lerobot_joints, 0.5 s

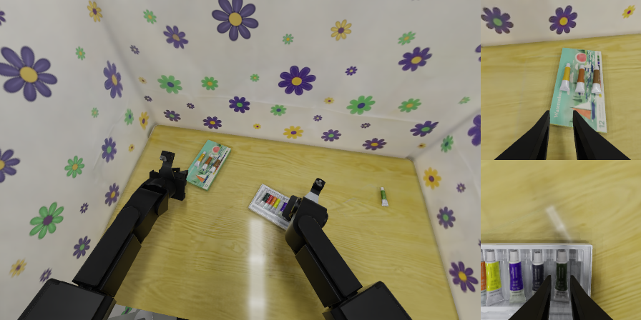R joints 5 2 24 -88 -12 -54 58, 405 -159 29, 26 -14 -96, -51 -86 -1, 20. L joints -4 -19 -15 86 16 -3 -22, 520 203 93, 79 -23 -58, -29 -96 -1, 25. Torso joints 0. Base. Camera 214 28 678, 51 -1 -86, 0 -100 1
{"right_j1.pos": 5.3, "right_j2.pos": 2.1, "right_j3.pos": 24.2, "right_j4.pos": -87.6, "right_j5.pos": -12.0, "right_j6.pos": -54.3, "right_j7.pos": 58.3, "right_grip.pos": 20, "left_j1.pos": -4.4, "left_j2.pos": -18.5, "left_j3.pos": -14.7, "left_j4.pos": 86.0, "left_j5.pos": 15.8, "left_j6.pos": -3.5, "left_j7.pos": -22.4, "left_grip.pos": 25, "t1.pos": 0.0, "forward.pos": 0.0, "left.pos": 0.0, "turn_left.pos": 0.0}

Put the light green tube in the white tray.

{"right_j1.pos": 5.2, "right_j2.pos": 2.5, "right_j3.pos": 25.3, "right_j4.pos": -89.4, "right_j5.pos": -8.3, "right_j6.pos": -56.4, "right_j7.pos": 64.9, "right_grip.pos": 20, "left_j1.pos": -4.4, "left_j2.pos": -18.5, "left_j3.pos": -14.7, "left_j4.pos": 86.0, "left_j5.pos": 15.8, "left_j6.pos": -3.5, "left_j7.pos": -22.4, "left_grip.pos": 25, "t1.pos": 0.0, "forward.pos": 0.0, "left.pos": 0.0, "turn_left.pos": 0.0}
